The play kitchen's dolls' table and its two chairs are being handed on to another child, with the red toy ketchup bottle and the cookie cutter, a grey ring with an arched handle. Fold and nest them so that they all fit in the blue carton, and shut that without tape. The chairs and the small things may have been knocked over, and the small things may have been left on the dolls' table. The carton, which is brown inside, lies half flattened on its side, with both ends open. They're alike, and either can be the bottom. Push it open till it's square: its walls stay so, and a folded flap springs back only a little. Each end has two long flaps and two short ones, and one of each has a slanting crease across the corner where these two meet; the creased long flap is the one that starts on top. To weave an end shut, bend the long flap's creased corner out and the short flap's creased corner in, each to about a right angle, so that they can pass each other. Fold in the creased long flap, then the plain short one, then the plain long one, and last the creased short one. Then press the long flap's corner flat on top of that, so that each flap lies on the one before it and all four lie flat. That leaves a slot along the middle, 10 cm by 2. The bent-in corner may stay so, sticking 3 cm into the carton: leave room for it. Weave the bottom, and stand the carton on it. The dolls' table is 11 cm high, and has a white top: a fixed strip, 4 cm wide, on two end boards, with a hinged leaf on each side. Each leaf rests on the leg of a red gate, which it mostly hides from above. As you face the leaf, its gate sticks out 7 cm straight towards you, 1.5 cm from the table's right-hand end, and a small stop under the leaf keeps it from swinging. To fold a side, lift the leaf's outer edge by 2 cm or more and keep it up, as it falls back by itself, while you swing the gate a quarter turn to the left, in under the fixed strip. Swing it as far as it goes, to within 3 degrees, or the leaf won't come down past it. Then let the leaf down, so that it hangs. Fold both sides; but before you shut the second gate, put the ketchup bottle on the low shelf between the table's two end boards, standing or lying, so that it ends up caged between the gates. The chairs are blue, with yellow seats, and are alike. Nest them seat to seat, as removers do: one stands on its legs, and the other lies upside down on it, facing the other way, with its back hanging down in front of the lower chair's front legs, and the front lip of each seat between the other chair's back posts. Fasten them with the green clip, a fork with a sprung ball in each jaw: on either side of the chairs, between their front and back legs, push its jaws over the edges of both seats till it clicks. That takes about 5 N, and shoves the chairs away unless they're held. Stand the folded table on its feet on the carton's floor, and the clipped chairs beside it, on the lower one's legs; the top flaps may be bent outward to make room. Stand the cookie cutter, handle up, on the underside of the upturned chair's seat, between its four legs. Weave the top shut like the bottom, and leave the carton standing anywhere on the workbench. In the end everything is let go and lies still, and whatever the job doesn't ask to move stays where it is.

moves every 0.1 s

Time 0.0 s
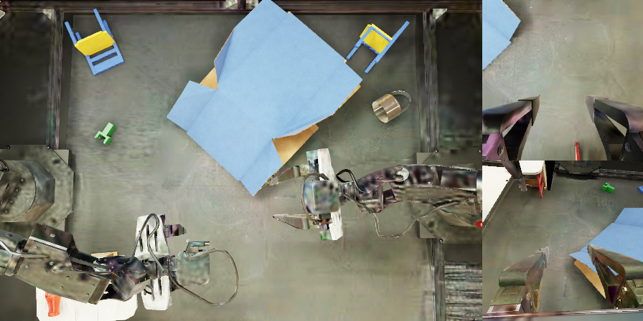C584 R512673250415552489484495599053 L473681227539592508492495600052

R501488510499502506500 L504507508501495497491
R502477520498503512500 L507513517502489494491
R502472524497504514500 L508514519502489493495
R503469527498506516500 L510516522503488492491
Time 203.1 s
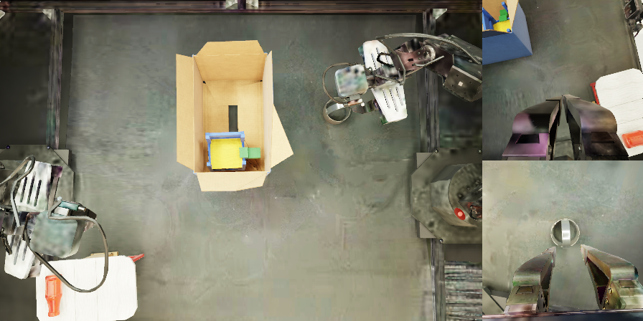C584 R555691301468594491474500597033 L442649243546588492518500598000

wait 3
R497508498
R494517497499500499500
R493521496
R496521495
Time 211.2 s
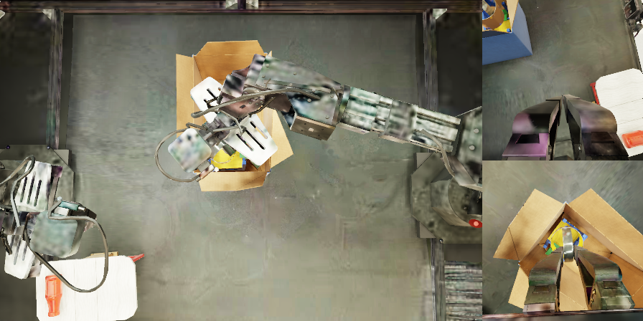C584 R490662273473594478432498573011 L442649243546588492518500598000

R502507499
R502512499
R502518499
R502522499
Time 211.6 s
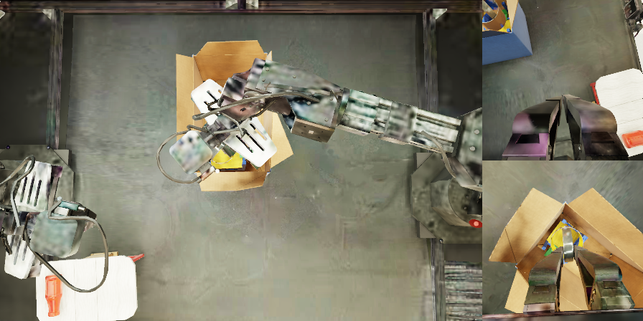C584 R490665273472594479432497573011 L442649243546588492518500598000

R502523499
R501522499
R501524499
R501525498
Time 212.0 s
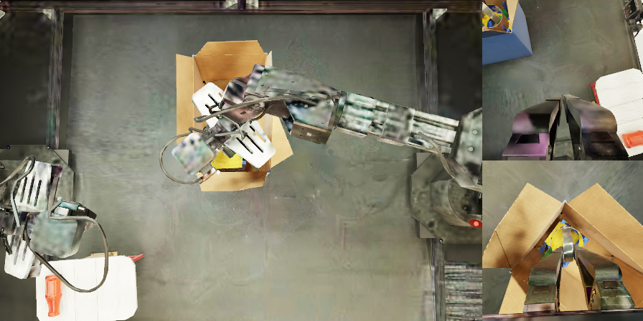C584 R489669273471594479432495573011 L442649243546588492518500598000

R501526498
R501523497499499497490
R502518498499499497490
R503516498499500497490
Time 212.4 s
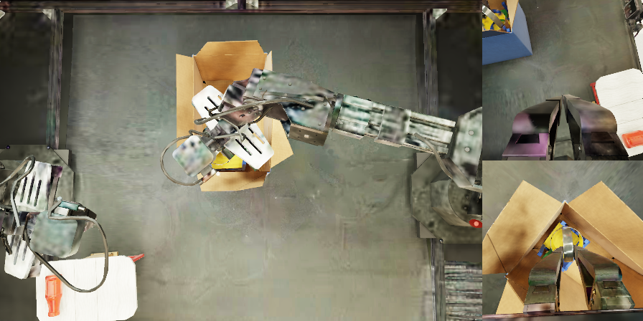C584 R489671273471593479432495573011 L442649243546588492518500598000

R503519498499500497490
R503520499499500497490
R503521499499500497490
R503522498499499497490
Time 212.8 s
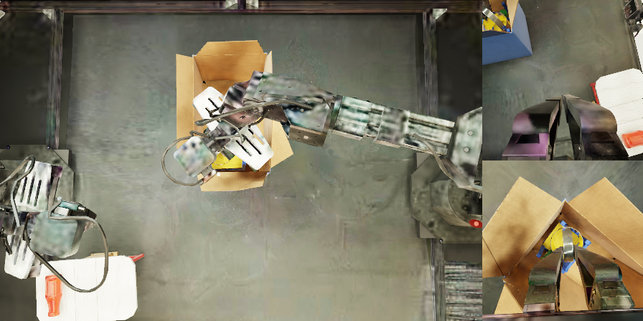C584 R488673273471593480432494573011 L442649243546588492518500598000

R503522498498499496490
R503523498498499496490
R503520498498500497490
R503517499499500497490
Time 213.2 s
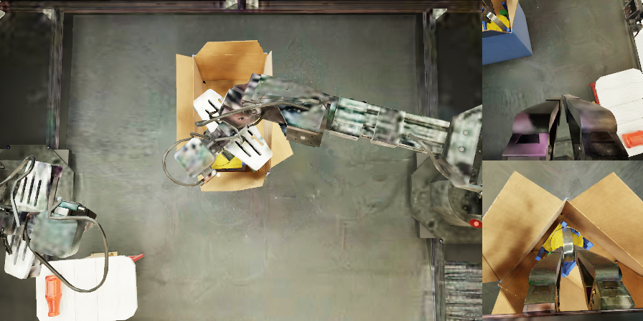C584 R488676273471593479431495573011 L442649243546588492518500598000

R504514499499500497490
R504514499499500496490
R504514499499500497490
R504514498499500497490
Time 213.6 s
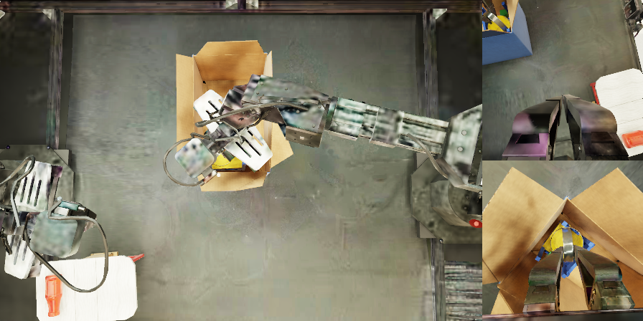C584 R489677273472594479432496573011 L442649243546588492518500598000

R502510499
R502507499
R501504499
R501502500
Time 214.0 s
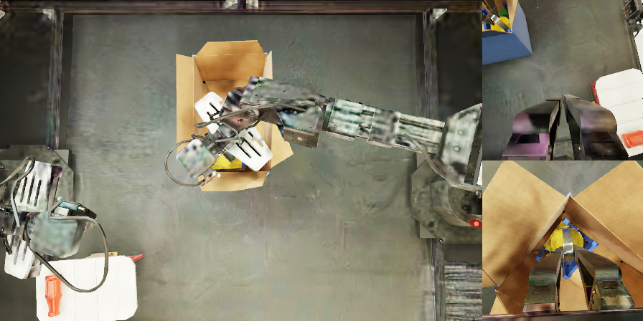C584 R489679273473594479432497573011 L442649243546588492518500598000

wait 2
R501500499
R503500498
R503502498
R502503498
R502502498
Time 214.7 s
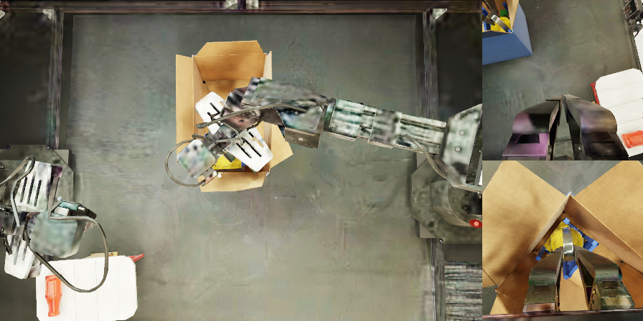C584 R489679273472594479432497573011 L442649243546588492518500598000

R502502498
R502502498
R502503498
R501502498
R501502498
R501501498
R501502498
R500501498
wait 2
R500501499500499499516 L494505493502507502514
R500501499500499499516 L488509486504515504508
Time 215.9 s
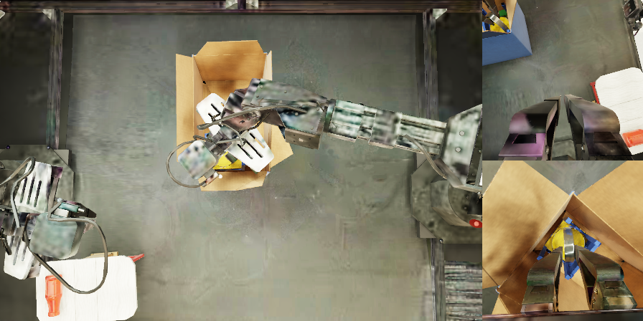C584 R490680272474594478431498573019 L441650242545589491522499598006

R500501499500500500512 L482514481506520506506
R498497503 L481515479506521507500
R502482508 L481516480506520506507
R508468511 L482515482506519506506
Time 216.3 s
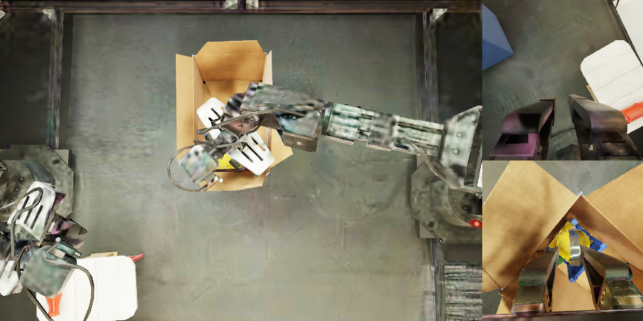C584 R491680271476595478430500572025 L435653234537592487545495589012

R507464511 L486513487505515505500
R507456512501501503500 L487513488505515505506
R510453511501502503500 L486513487506516505506
R508458509501502504500 L487512488505514505500
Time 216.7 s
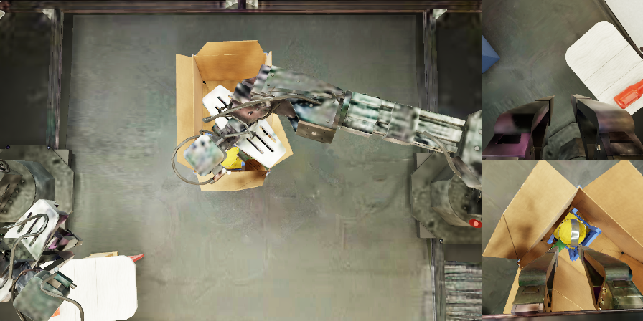C584 R495670273477595477430500572025 L431657229530594486561492579019

R516464501500506504500 L487511489505512504506
R523469493500509504500 L488512490505512504506
R530472487499510504500 L487512488505514504500
R523480490500507503500 L490510492504510504500
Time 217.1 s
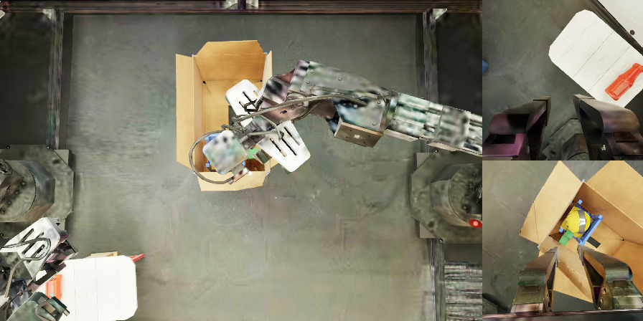C584 R503660271472594479437498578025 L428659225525596486572492569024

R523482487500507503500 L490510492504510504505
R527483484499508503500 L489511492504511504505
R531480481499509503500 L487512490505514504500
R523485487499507502500 L489509492504510503500
